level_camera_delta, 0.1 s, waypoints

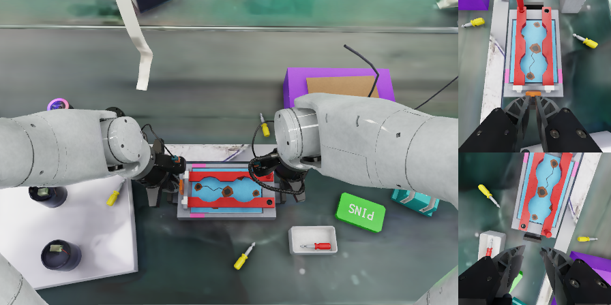R 126 727 242, -3 100 2, -21 -3 98, 31. L -118 781 243, 34 94 0, 0 0 -100, 5. Camera 859, 1 92 38, 100 -1 0

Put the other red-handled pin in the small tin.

R469518524502494481501 L499500500500500500498
